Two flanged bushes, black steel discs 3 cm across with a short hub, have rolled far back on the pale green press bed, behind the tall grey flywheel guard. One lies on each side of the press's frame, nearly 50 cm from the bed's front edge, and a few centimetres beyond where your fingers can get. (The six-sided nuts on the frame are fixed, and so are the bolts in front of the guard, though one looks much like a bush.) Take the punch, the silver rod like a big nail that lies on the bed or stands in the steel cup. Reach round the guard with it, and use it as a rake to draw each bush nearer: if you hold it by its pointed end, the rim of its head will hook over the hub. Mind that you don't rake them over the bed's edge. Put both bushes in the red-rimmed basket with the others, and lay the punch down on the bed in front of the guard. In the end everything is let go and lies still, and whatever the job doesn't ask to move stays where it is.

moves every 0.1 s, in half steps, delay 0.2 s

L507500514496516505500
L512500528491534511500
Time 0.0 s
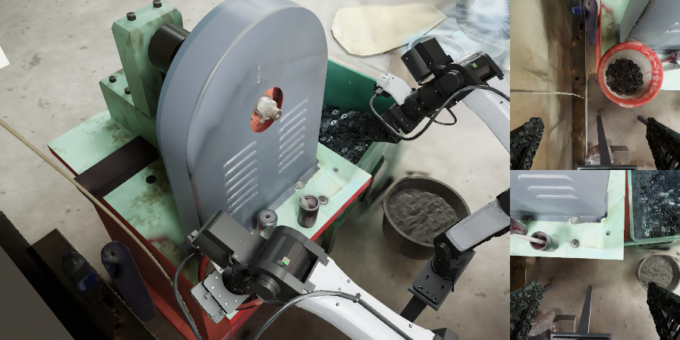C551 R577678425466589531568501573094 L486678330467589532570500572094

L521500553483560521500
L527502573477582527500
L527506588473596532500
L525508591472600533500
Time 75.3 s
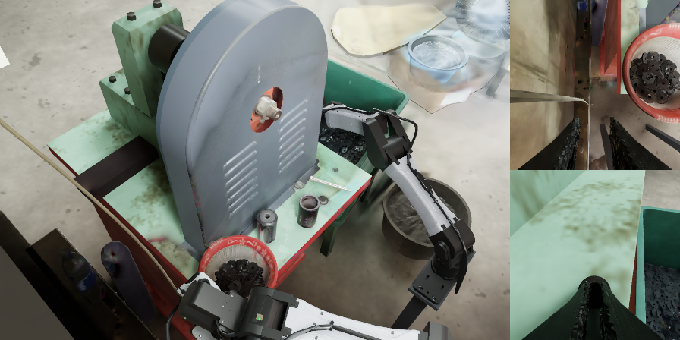C551 R511749511421547540545500589011 L478705322464587535568499573029

hold
R501478494497500499490
R503460491
R507436486495498496490
R508414480493498497490
R508406480495498496490
R504398485
R502406492
R499418496505498504490
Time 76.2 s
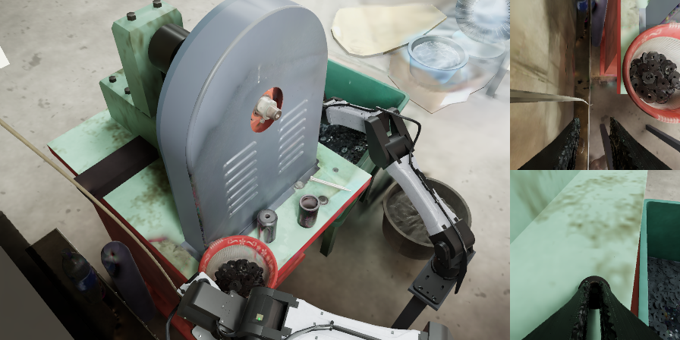C551 R512746509423552536545504589011 L478705322464587535568499573029

R499426498508498504490
R497428499508498504490
R496424501509498506490
R497422502512498507490
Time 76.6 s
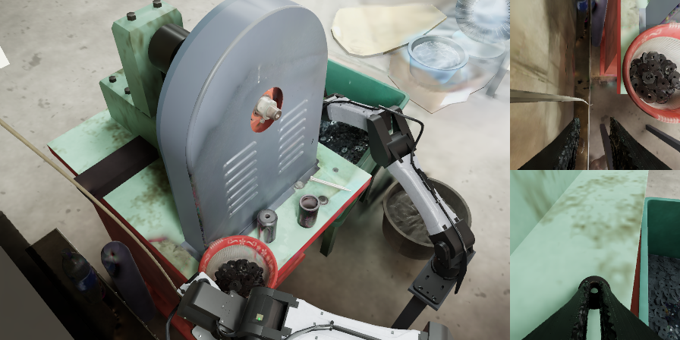C551 R512745508424554535545506589011 L478705322464587535568499573029

R495422503512498507490
R495434503511498505490
R498464501505498504490
hold
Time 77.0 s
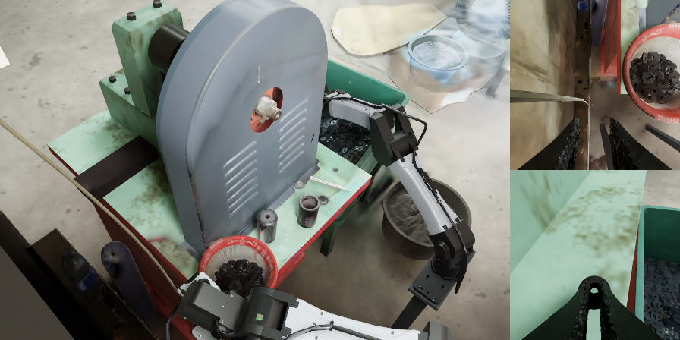C551 R512736509422550537545503589011 L478705322464587535568499573029

R499516498
R499518498
R499516498
R499516498
R499516498
R499516498
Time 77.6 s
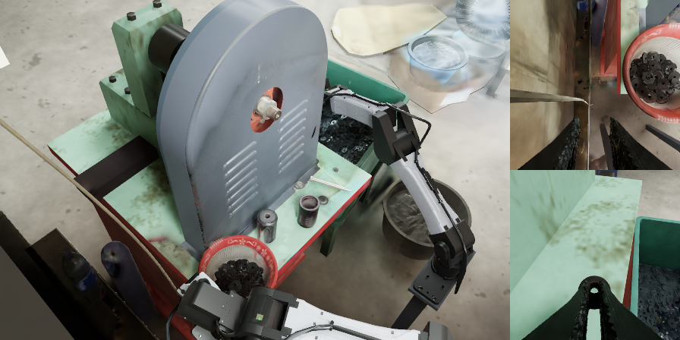C551 R512733509422549538545503589011 L478705322464587535568499573029

R500514500
R500514500
R500514500
R501514502
R500514500
R501514502
R500514500
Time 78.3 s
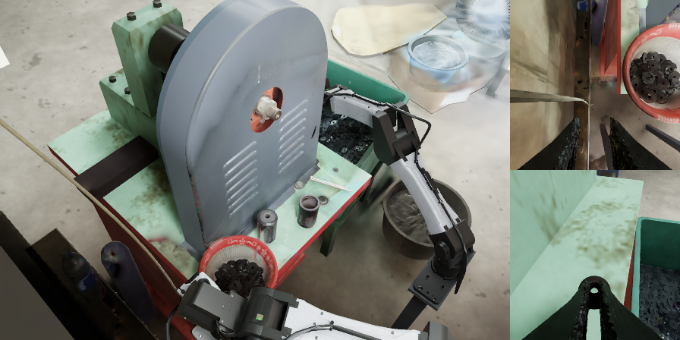C551 R512733509421549537544503590011 L478705322464587535568499573029

R500510500
R500504500
hold
R528490498502502499490
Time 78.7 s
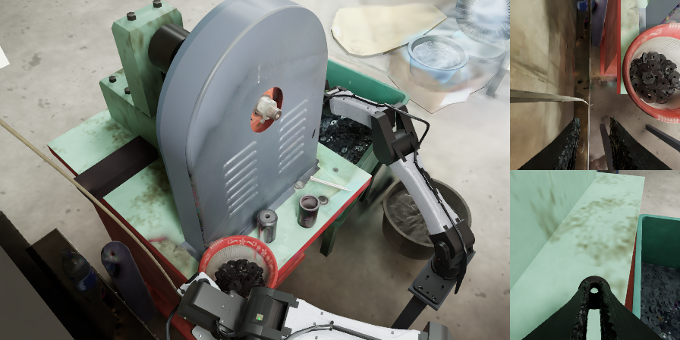C551 R512735509422550537544503590011 L478705322464587535568499573029

R557482495
R588468484502504499490
R609418487509506503490
R616364487519508507490
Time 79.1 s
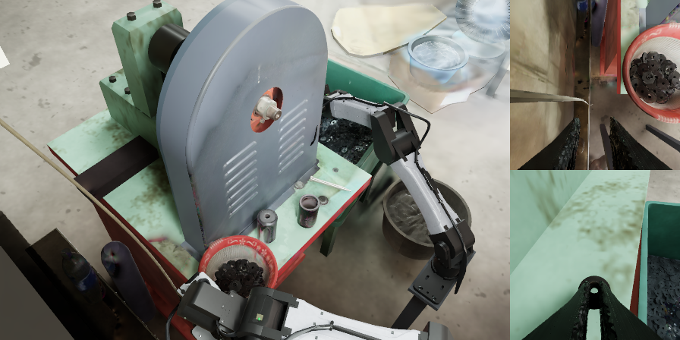C551 R515743505424556533544507589011 L478705322464587535568499573029

R610336482524506508490
R605346459522502504490
R604372440516500499490
R607402419509500496490
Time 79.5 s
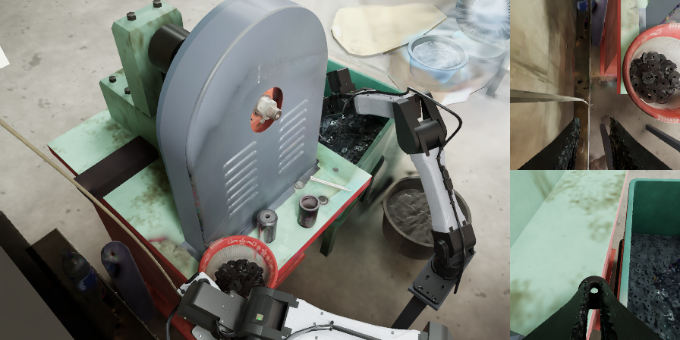C551 R538733500428559536550508586011 L478705322464587535568499573029

R617422405504502492490
R622436387499502491490
R624440379499502491490
R619444365499502491490
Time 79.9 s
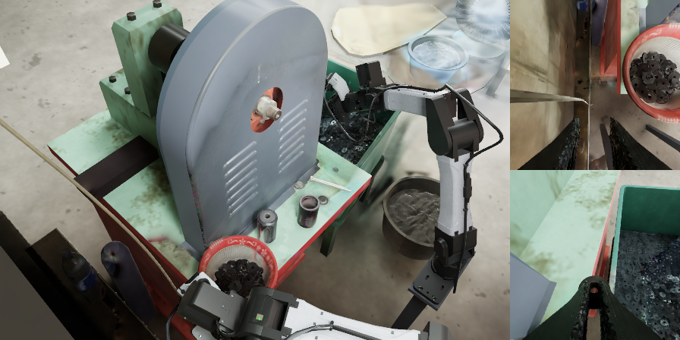C551 R556723488431561539552504585011 L478705322464587535568499573029

R614452354497502492490
R581460333495496489490
R549468318493490486490
R490480309492484484490
